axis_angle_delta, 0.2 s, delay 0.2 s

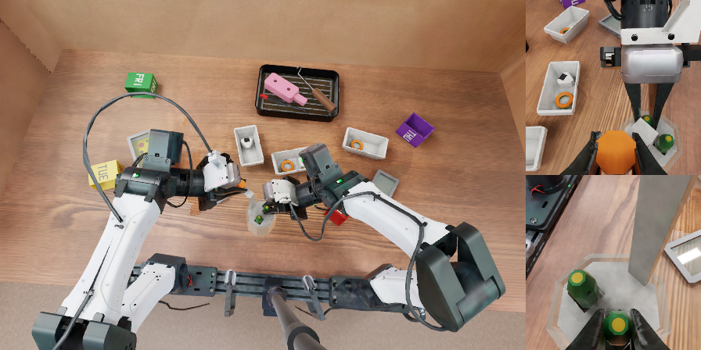R 180 23 124, -17 79 -59, 98 20 -1, 16. L 201 93 220, 18 -84 -51, -98 -21 1, 20. Camera -19 39 858, 37 1 -93, 6 -100 1

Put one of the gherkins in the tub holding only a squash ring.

right position: 0.4 0.2 4.4; rotation: 0.58 -0.77 -0.27 0.8; gripper: 1.4
left position: -0.1 -0.1 0.1; rotation: -0.87 -0.08 -0.48 0.4; gripper: 0.0
